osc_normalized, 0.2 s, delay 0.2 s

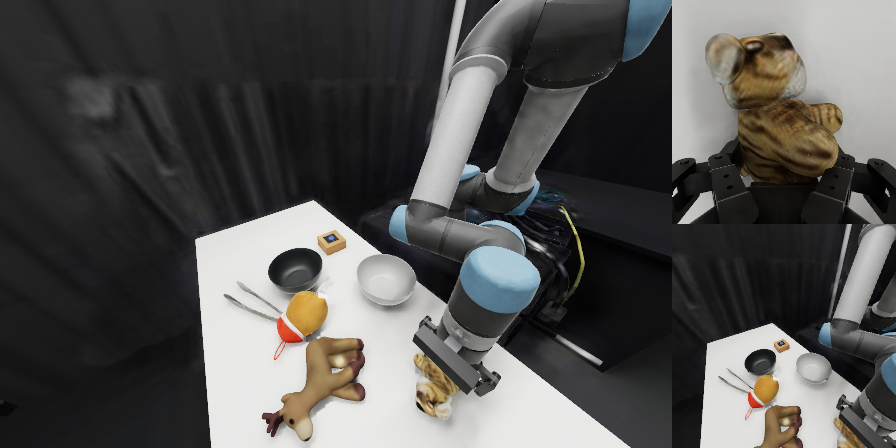R 437 310 33, 0 1 -100, 7 -100 -1, 62. Camera 698 354 524, -40 -72 -56, -85 52 -6

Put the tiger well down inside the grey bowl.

[0.000, 0.000, 0.071, 0.000, 0.000, 0.000, 0.47]
